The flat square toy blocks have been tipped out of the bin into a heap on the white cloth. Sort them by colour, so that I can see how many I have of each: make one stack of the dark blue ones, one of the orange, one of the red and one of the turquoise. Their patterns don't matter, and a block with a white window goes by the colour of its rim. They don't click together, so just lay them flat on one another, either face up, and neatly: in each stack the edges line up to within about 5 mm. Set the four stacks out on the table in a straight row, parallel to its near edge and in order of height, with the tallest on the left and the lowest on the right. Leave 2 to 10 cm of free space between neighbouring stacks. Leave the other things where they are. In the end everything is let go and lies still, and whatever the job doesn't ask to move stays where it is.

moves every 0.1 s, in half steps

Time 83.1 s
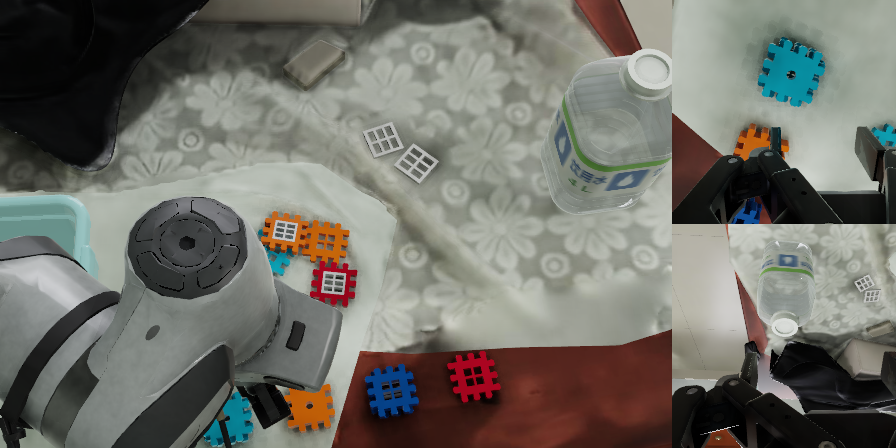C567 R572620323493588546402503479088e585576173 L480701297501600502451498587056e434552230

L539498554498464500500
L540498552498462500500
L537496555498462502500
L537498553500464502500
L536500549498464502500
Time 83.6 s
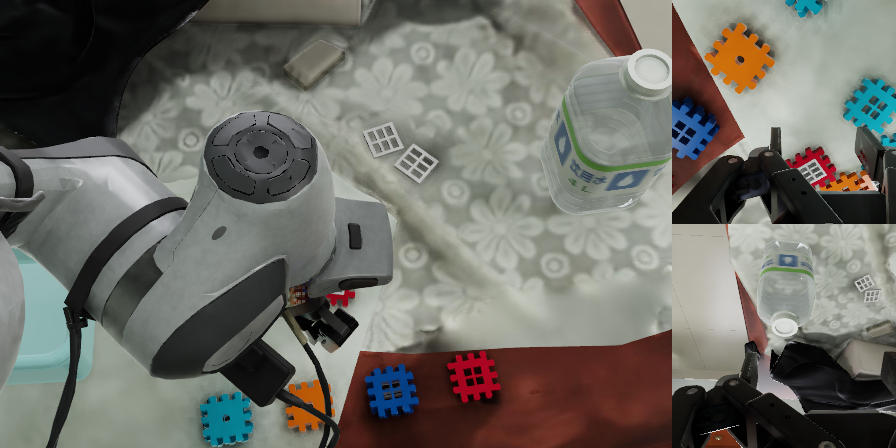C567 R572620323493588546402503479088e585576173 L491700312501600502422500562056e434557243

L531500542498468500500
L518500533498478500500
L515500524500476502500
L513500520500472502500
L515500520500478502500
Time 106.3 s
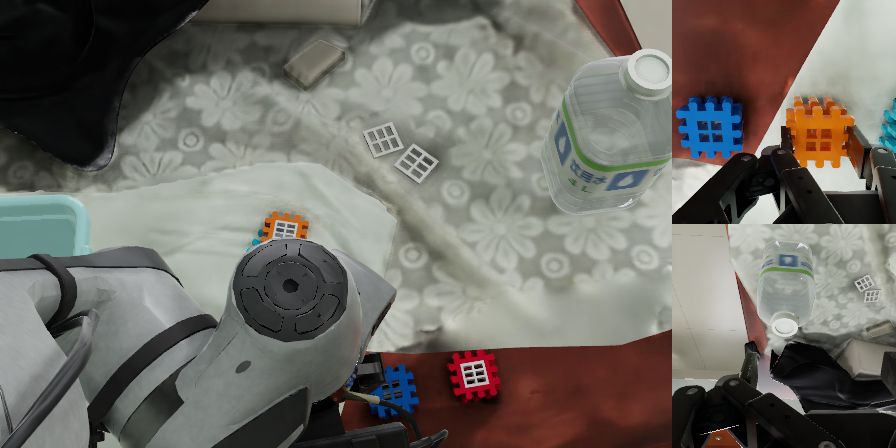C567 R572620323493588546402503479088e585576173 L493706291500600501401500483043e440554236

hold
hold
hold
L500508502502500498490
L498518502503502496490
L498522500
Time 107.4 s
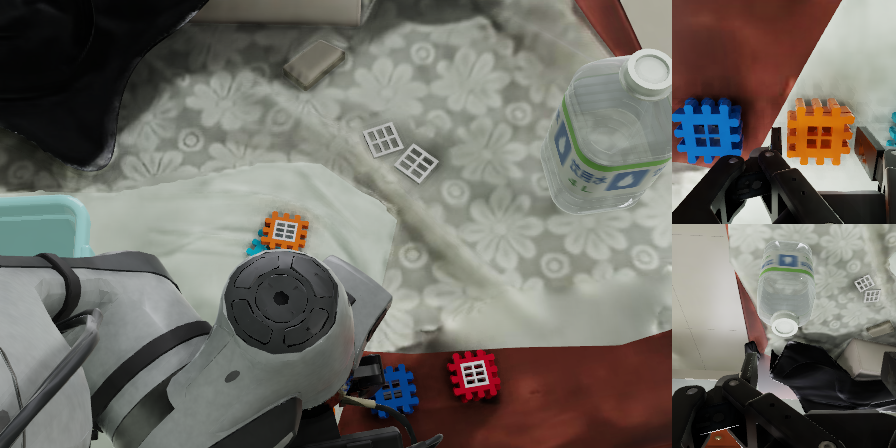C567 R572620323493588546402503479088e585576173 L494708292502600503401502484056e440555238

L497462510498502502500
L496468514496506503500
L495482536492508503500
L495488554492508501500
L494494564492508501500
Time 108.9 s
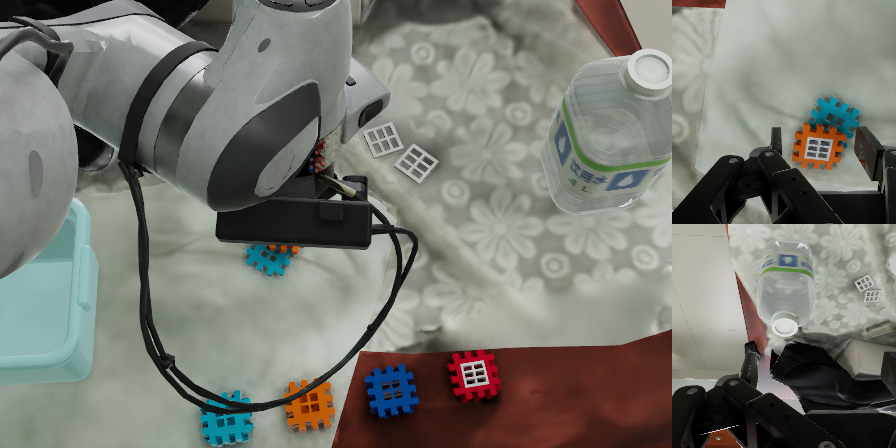C567 R572620323493588546402503479088e585576173 L488699333495599488400495505056e438567258

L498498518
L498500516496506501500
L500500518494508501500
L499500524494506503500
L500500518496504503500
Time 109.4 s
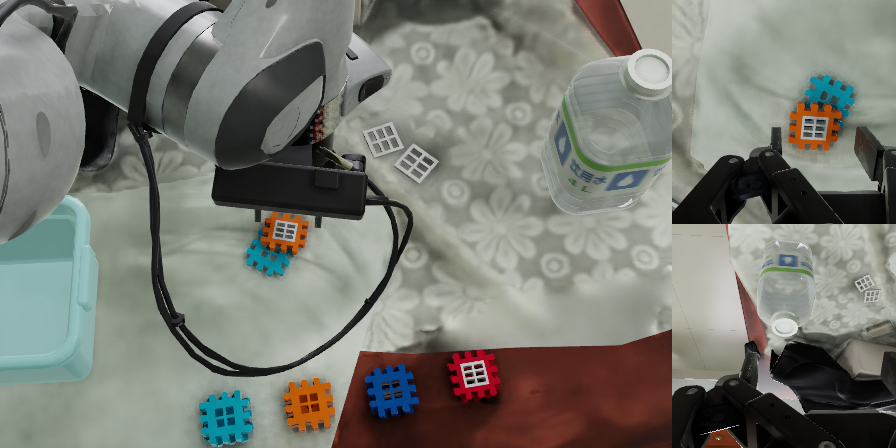C567 R572620323493588546402503479088e585576173 L488699338493599484401494510056e438570262

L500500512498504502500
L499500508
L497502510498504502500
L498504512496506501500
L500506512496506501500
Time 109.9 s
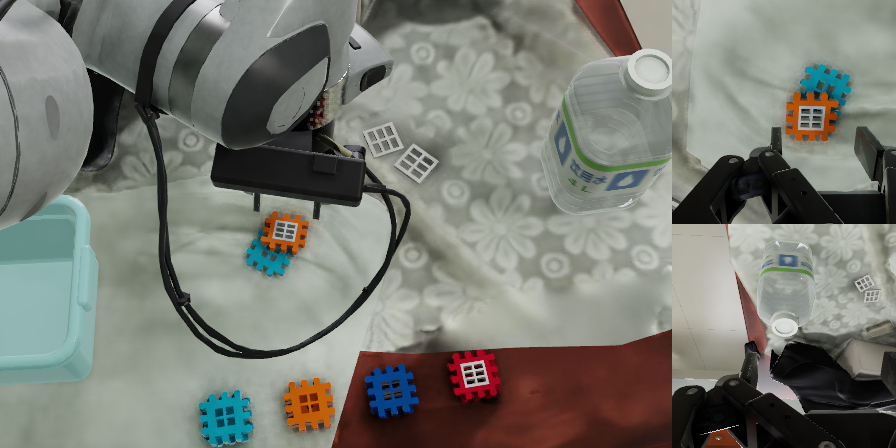C567 R572620323493588546402503479088e585576173 L487699340491598483401493513056e438572264

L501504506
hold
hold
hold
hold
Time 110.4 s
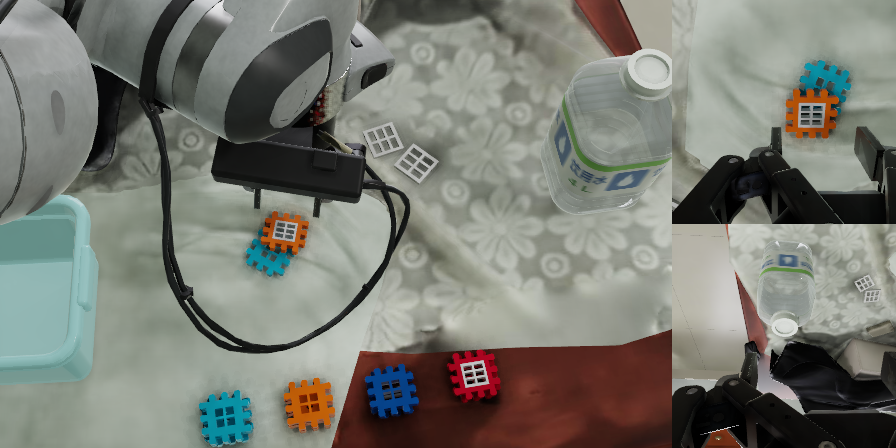C567 R572620323493588546402503479088e585576173 L487700341491598482401493514056e438573265

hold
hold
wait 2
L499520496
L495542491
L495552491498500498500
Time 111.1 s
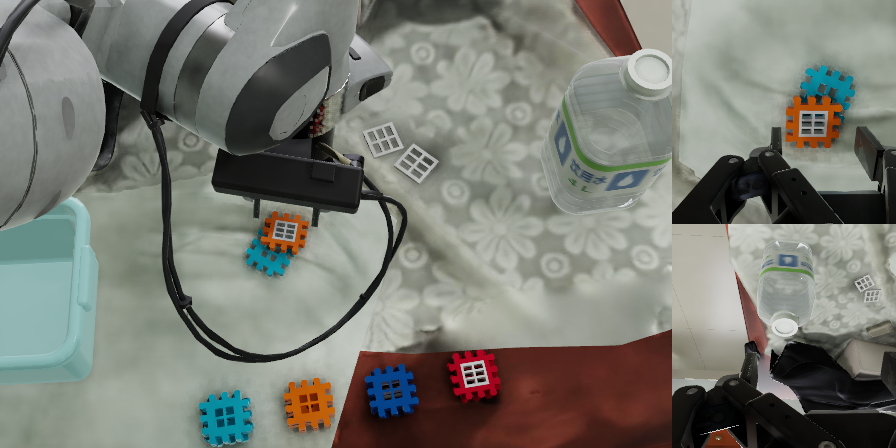C567 R572620323493588546402503479088e585576173 L487703340491598481401493514056e439574266

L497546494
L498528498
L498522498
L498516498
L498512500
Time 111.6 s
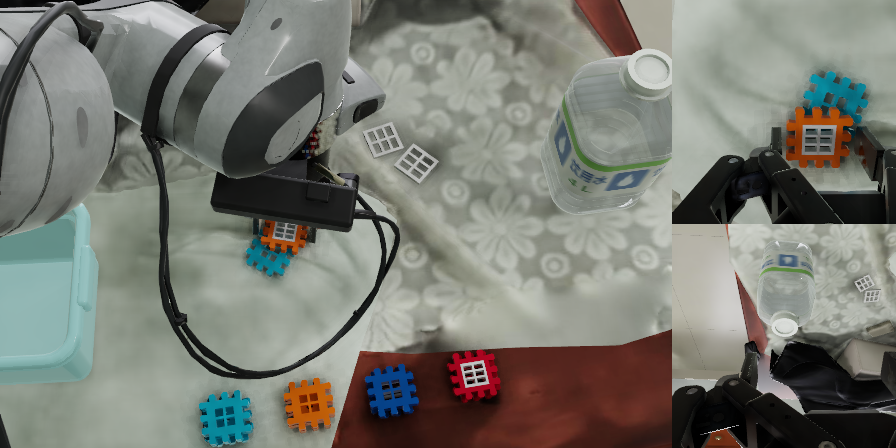C567 R572620323493588546402503479088e585576173 L486711338491598481401494515056e439577268

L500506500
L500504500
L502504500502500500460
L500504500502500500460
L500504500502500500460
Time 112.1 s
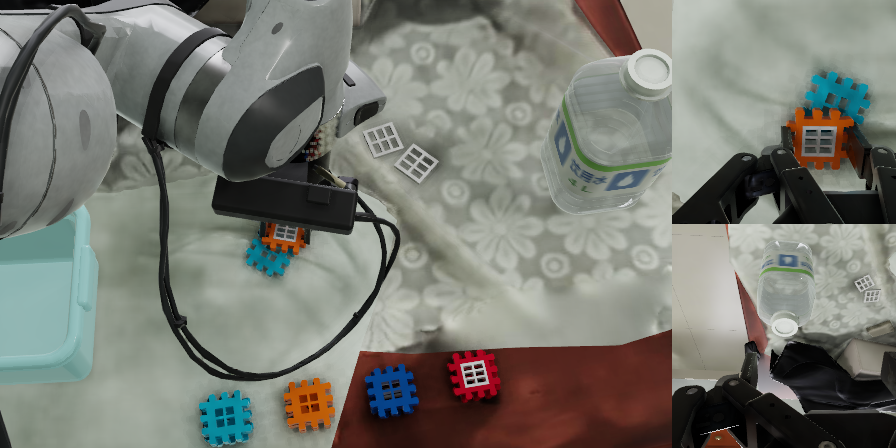C567 R572620323493588546402503479088e585576173 L486712338491598481401494515043e439577268

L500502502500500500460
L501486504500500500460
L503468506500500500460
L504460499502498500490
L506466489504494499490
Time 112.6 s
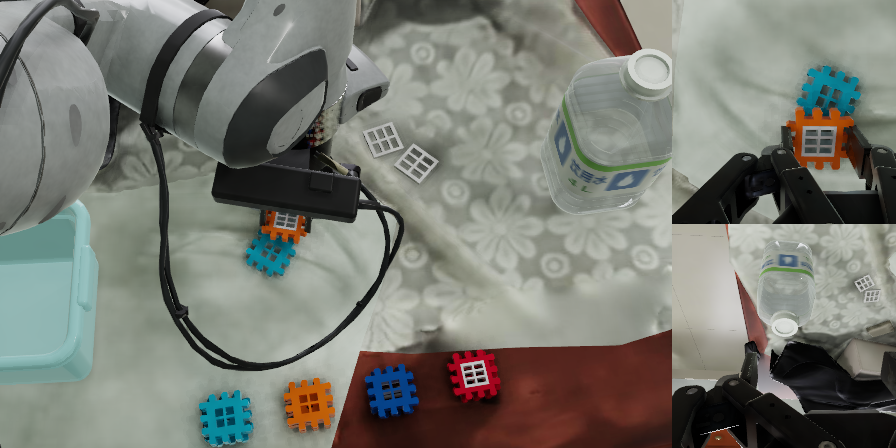C567 R572620323493588546402503479088e585576173 L487706339491598483401493513043e439574266

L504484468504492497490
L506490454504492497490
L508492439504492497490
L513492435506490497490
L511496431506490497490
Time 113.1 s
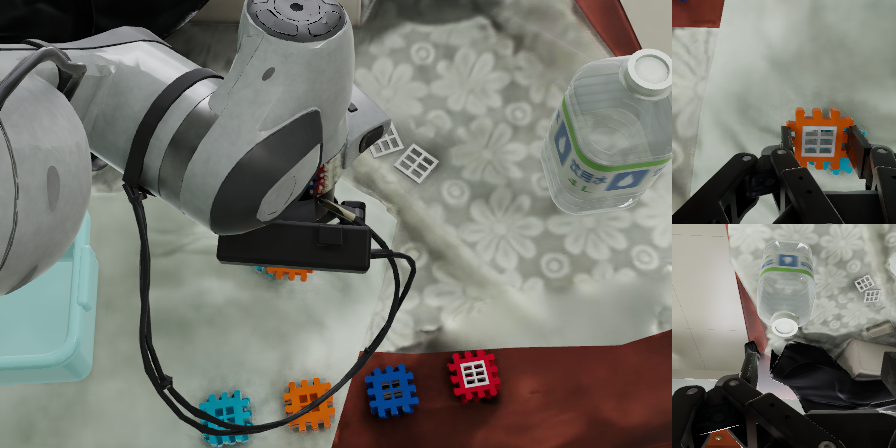C567 R572620323493588546402503479088e585576173 L489704326494599487400495505043e438566257

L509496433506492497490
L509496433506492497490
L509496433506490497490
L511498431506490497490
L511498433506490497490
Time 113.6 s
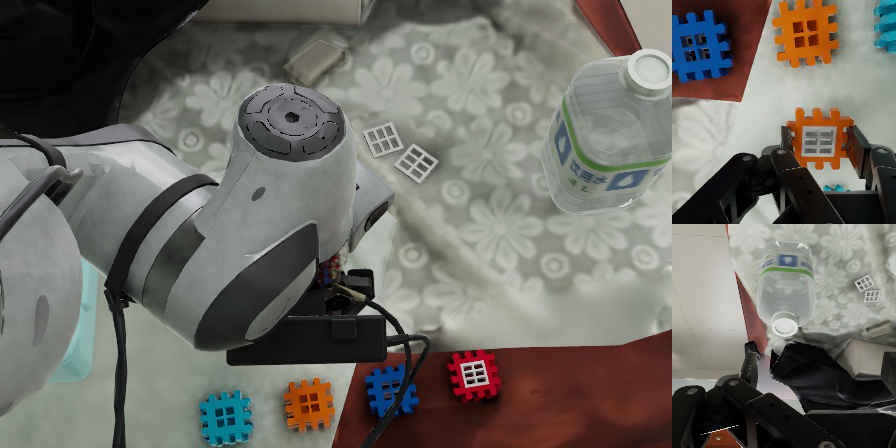C567 R572620323493588546402503479088e585576173 L491703308497600492400497496043e439559245

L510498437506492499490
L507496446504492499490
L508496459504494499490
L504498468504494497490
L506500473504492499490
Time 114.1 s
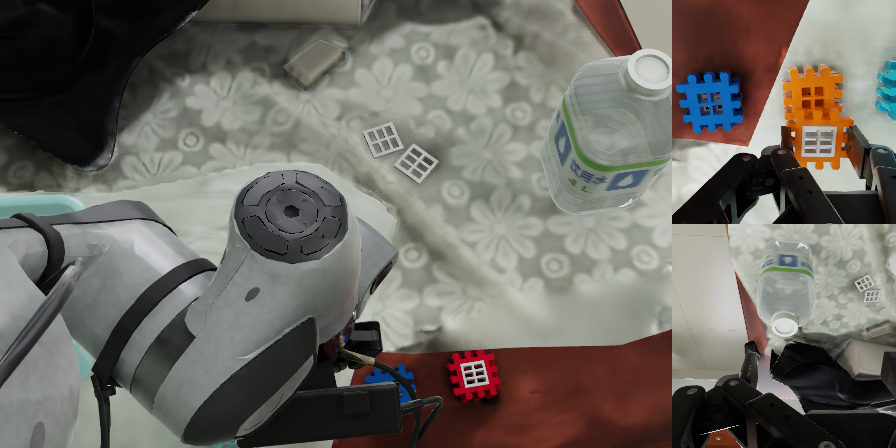C567 R572620323493588546402503479088e585576173 L493703297499600496401498490043e440555237

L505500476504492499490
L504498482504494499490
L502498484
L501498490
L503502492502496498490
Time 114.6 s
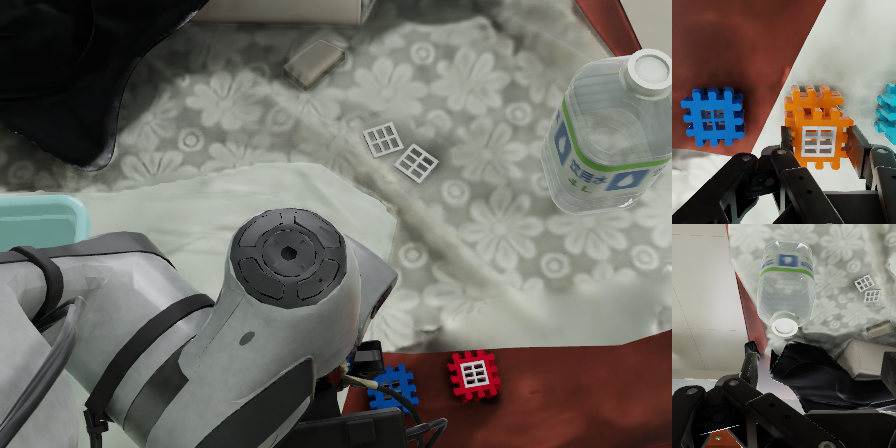C567 R572620323493588546402503479088e585576173 L493703293500600499401499486043e440554234

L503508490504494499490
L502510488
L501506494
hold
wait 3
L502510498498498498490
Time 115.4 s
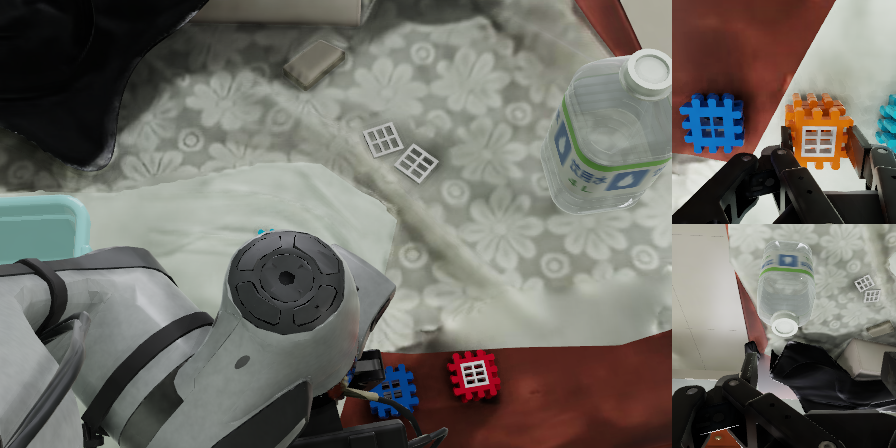C567 R572620323493588546402503479088e585576173 L493704291500600500401500483043e440554234

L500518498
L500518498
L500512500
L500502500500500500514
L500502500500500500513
